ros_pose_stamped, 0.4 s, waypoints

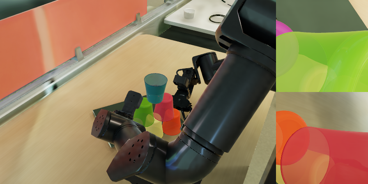R 268 -28 49, -6 80 -60, 100 7 -1, 75. L 360 85 48, 6 -66 -75, -100 -7 -2, 74. Camera -24 696 762, 42 -69 -58, -85 -52 0
right_pose: {position: {x: 0.2677, y: -0.0281, z: 0.0491}, orientation: {x: -0.612, y: -0.650, z: -0.304, w: 0.331}}
right_gripper: {position: 0.0747}
left_pose: {position: {x: 0.3599, y: 0.0846, z: 0.0479}, orientation: {x: 0.681, y: -0.642, z: 0.265, w: 0.234}}
left_gripper: {position: 0.0743}

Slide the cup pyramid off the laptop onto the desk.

right_pose: {position: {x: 0.2218, y: 0.0060, z: 0.0547}, orientation: {x: -0.608, y: -0.649, z: -0.314, w: 0.332}}
right_gripper: {position: 0.0586}
left_pose: {position: {x: 0.3021, y: 0.1004, z: 0.0523}, orientation: {x: 0.674, y: -0.642, z: 0.267, w: 0.249}}
left_gripper: {position: 0.0592}
